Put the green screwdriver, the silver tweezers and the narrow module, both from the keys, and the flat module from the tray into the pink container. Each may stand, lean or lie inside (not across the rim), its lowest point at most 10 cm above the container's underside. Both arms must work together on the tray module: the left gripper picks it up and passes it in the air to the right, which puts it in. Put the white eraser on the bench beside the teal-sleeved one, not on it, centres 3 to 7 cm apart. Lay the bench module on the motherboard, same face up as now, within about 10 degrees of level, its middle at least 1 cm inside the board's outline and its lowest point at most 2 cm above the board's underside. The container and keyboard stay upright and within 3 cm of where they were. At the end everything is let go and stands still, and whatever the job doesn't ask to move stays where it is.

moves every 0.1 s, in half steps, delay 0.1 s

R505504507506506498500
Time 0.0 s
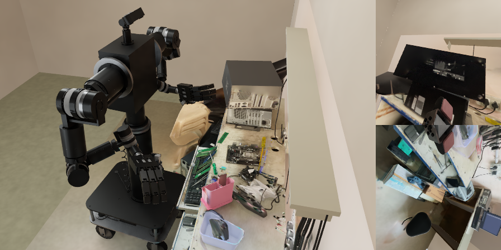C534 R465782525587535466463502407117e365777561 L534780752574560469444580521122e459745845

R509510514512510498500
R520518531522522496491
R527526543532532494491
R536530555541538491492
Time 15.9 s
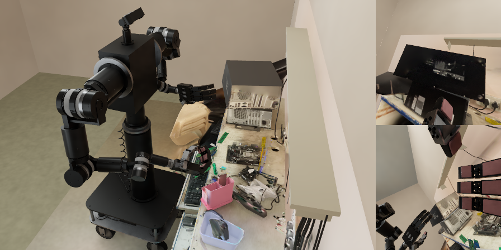C534 R521766584580441490550557566045e375777559 L534780752574560469444580521122e459745845

R503506520447484479500
R505508519445486478500
R505512519445486478500
R507514519445486478500
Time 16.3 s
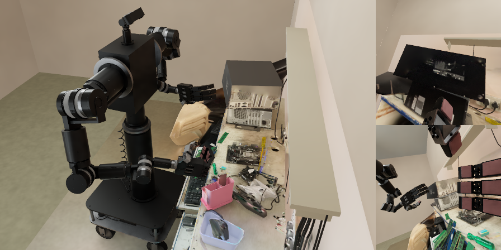C534 R521767589568432527554572543045e380777544 L534780752574560469444580521122e459745845

R511516517445488478500
R511518517445488478500
R511522519445486478500
R513524518447486477500
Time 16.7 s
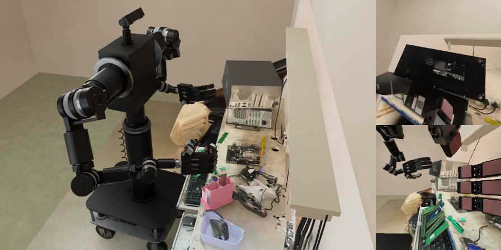C534 R523771593555439558563575520045e386775534 L534780752574560469444580521122e459745845

R516526515447486477500
R516530515444486476500
R519532516444486476500
R519534516447486477500
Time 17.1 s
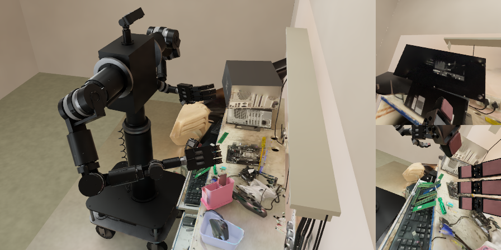C534 R527778598535467587577564493045e396771525 L534780752574560469444580521122e459745845

R521538516448484475500
R523542515448484475500
R525544514447484477500
R525544516447484477500
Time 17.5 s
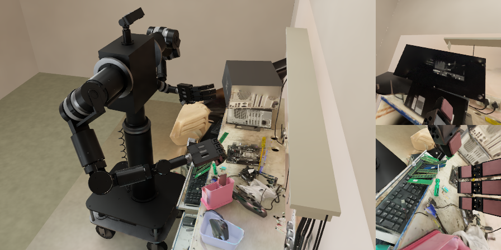C534 R531788601521501598589542481045e407768522 L534780752574560469444580521122e459745845

R529548515448482475500
R529552515448482475500
R531558514449482477500
R531560514450478476500
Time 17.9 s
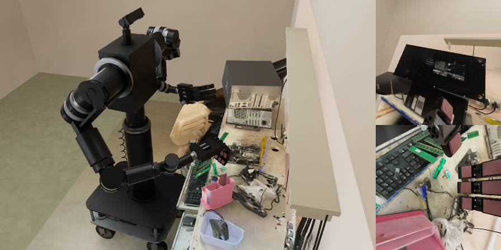C534 R538799604512539591597515481045e417765522 L534780752574560469444580521122e459745845

R530554512454480479500
R526550512460484483500e529504538
R518532508474490486500e512510538
R511518507484494491500
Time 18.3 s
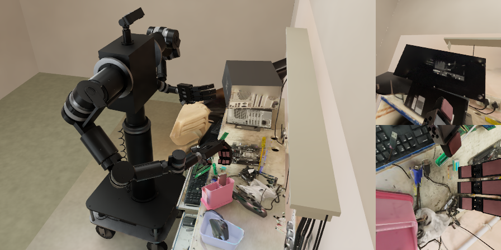C534 R544811606508566575600495493045e426764528 L534780752574560469444580521122e459745845

R504510505492496496500
hold
hold
hold
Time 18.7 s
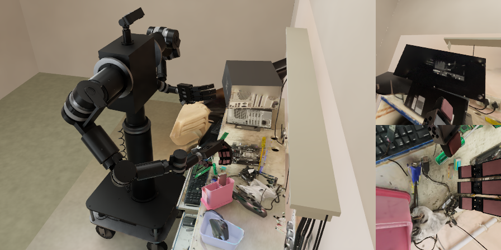C534 R544813606509569572600492496045e427764531 L534780752574560469444580521122e459745845

hold
R501506502503498501495
R502514506503494501495
R504528511504490500500
R506540515507486502500
R506540515505486502500
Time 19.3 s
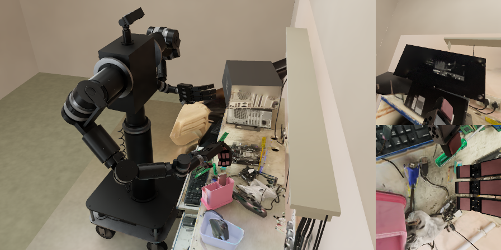C534 R545818608503567574600493502040e429764535 L534780752574560469444580521122e459745845

R507536512504488500500e533496554
R505530507503494501500e522498547
R501524504
R501520502
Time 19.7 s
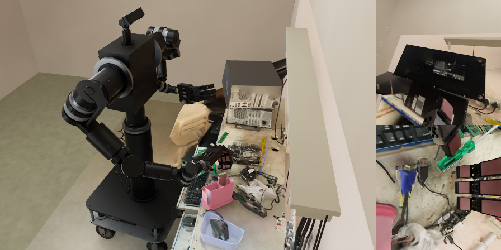C534 R546825610498566575599493509040e435764545 L534780752574560469444580521122e459745845

R501514502
R503508501501500502491
R504506500501500504491
R504504500
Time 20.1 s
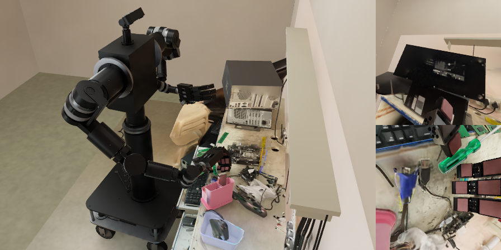C534 R546828610497565576599494509031e437763548 L534780752574560469444580521122e459745845

R503502501499500503500
R503502501
hold
hold
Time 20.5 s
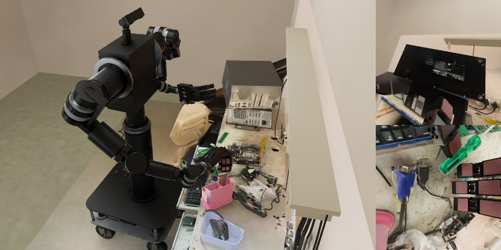C534 R547828611496565576600496509031e439762548 L534780752574560469444580521122e459745845

hold
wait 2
R500502500500500500505
R500502500500500500505
hold
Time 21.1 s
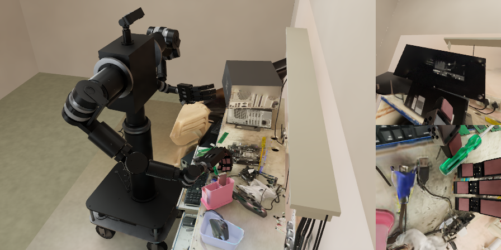C534 R547828610496565576600496509034e439762549 L534780752574560469444580521122e459745845

hold
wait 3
R500502500
R500504500
R500504500
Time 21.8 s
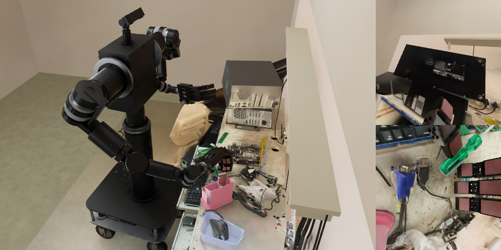C534 R547828611496565576600496509036e439762549 L534780752574560469444580521122e459745845

R500504500498500501495
R500504500499500503495
R499506498499500503491
R501502497497500503490
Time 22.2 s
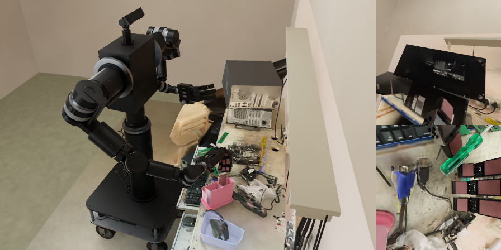C534 R547828611495565576600497509026e439762548 L534780752574560469444580521122e459745845

R499502498
R502502499499500503500
R501502497
hold
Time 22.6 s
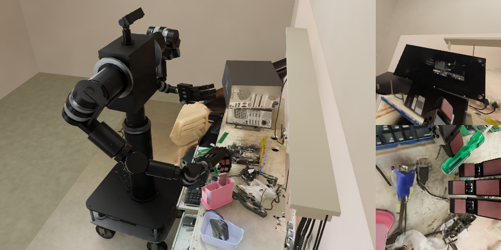C534 R547828611494566575600499509021e439762548 L534780752574560469444580521122e459745845

hold
hold
hold
hold
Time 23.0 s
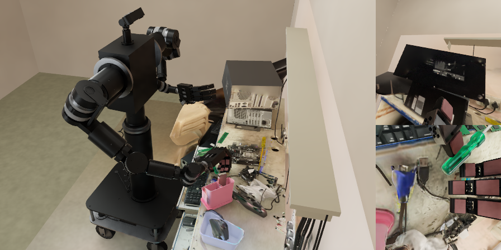C534 R547828610494566575600499509021e439762548 L534780752574560469444580521122e459745845

hold
hold
hold
hold
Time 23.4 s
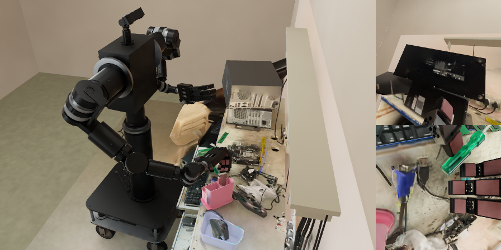C534 R547828610494566575600499509021e439762547 L534780752574560469444580521122e459745845

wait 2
R500498500
R500494500
R501484497
R501476497
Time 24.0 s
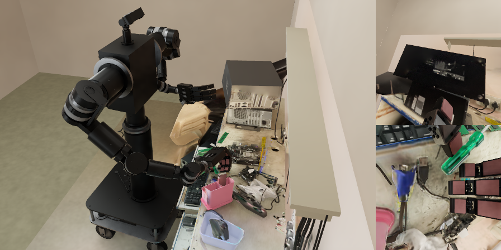C534 R547827610494566575600500509021e439762546 L534780752574560469444580521122e459745845

R505466496
R509458496
R507466497
R505478496
